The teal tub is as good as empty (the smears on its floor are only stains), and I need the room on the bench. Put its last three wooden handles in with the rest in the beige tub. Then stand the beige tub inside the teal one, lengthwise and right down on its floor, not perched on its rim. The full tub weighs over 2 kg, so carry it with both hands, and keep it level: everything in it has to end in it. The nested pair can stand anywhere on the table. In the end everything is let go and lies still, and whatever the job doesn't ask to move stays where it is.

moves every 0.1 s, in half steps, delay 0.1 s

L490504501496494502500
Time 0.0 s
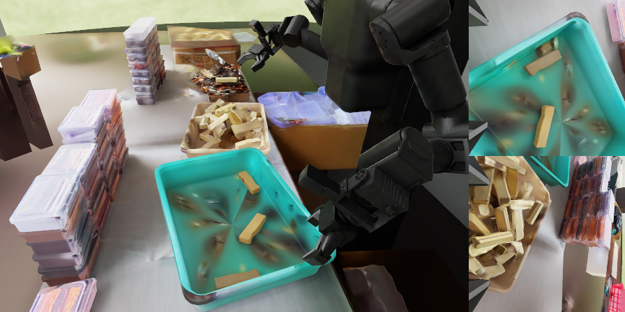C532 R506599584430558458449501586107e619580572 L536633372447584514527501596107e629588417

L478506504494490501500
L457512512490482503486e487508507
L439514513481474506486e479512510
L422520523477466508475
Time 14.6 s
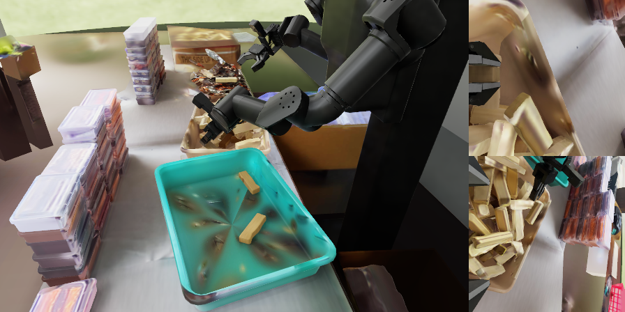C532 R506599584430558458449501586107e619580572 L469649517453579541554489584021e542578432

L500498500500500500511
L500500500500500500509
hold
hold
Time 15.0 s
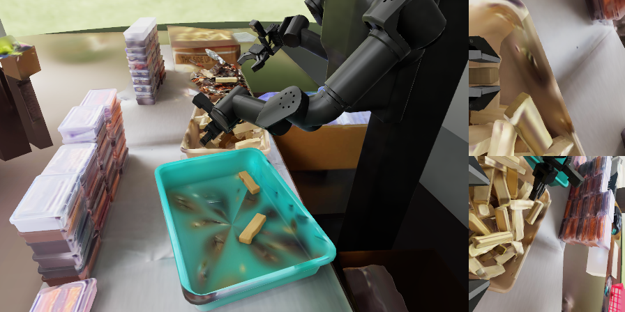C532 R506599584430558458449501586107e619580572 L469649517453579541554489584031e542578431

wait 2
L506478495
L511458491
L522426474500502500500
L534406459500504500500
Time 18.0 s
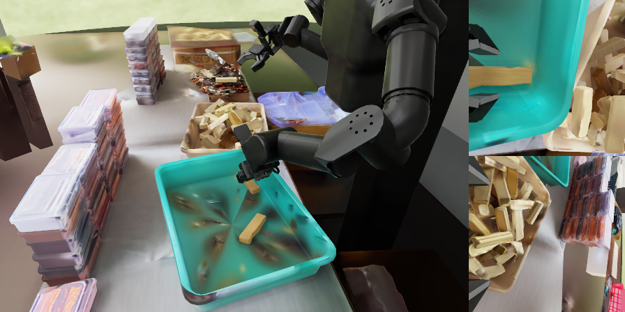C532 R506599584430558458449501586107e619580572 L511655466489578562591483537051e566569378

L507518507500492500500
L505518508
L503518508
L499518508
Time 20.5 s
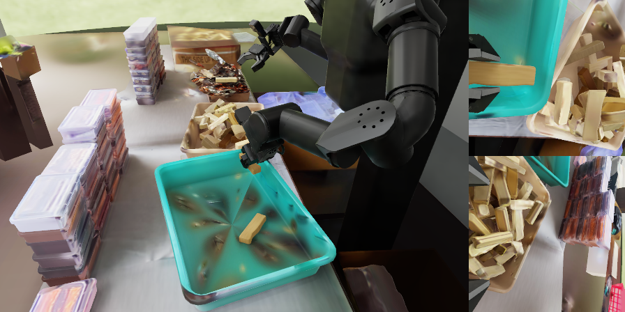C532 R506599584430558458449501586107e619580572 L511636472488579560590483541034e563567378

L481426621504504502490
L475428624504504504490
L477438626504504502490
L475446628e446534618
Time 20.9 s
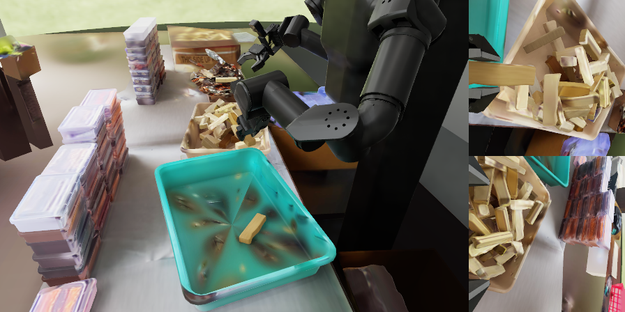C532 R506599584430558458449501586107e619580572 L508625495489579561591483539034e552573394

L477460630e451526622
L482468635506504501490
L484488615
L482504595
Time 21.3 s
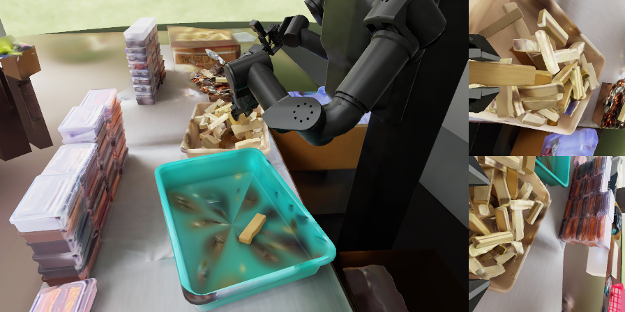C532 R506599584430558458449501586107e619580572 L503619519489578562591483537034e543576414

L485524563
L488536543
L492534521e489490513
L497524512e489490507
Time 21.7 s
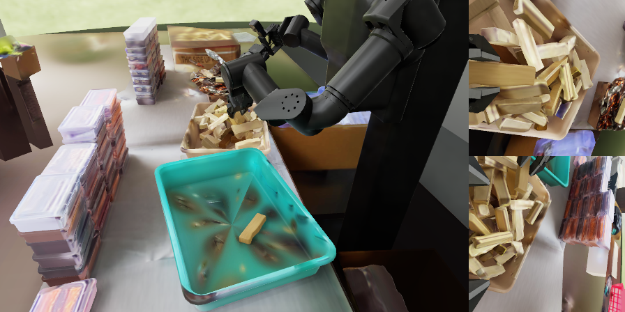C532 R506599584430558458449501586107e619580572 L501625528490577563591483537034e540576423

L496508504
hold
hold
hold
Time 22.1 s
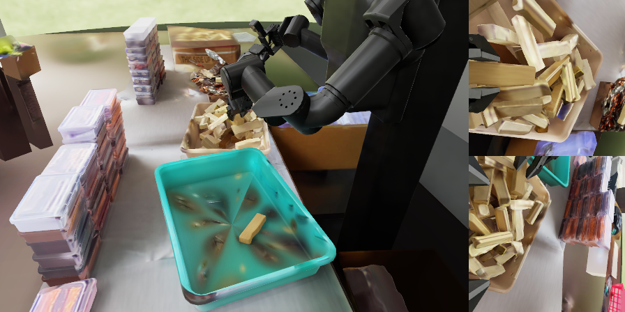C532 R506599584430558458449501586107e619580572 L501627529490577562591483537034e539575423

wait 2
L500498502500500500514
L500500502500500500510
L500500502500500500508
hold
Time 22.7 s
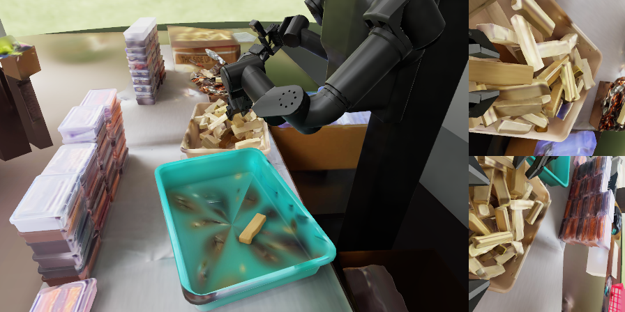C532 R506599584430558458449501586107e619580572 L501627529490577562591483537043e539575423

hold
hold
L501482492
L502464482
L502448452500504502500
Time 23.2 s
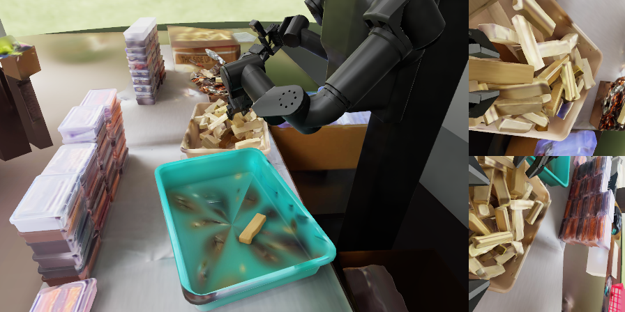C532 R506599584430558458449501586107e619580572 L501624528490578562591482536043e539573420

L503446422498510502500
L501480392496518504500
L499514375495524508500
L502538362493526507500
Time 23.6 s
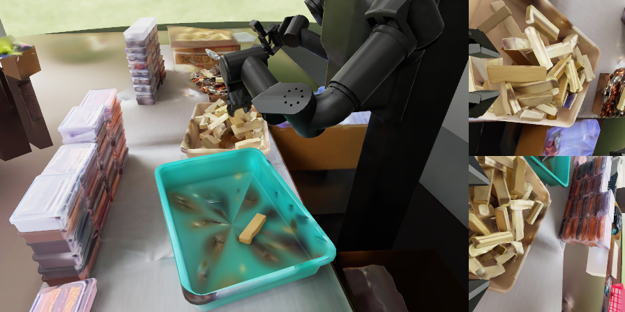C532 R506599584430558458449501586107e619580572 L503619510497578563596484524043e539567406

L504536362492528505500
L504534362492528505500
L504532364493526507500e546462414
L506532362494526505500e555472422
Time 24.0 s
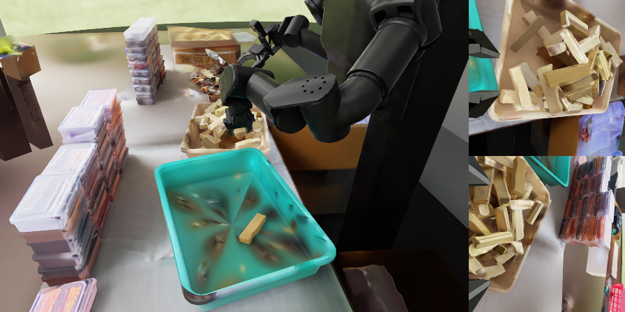C532 R506599584430558458449501586107e619580572 L503624487505580560599489506043e543558387

L512532365494526503500
L510534362494524503500
L506530362495524506500
L504532362495524506500
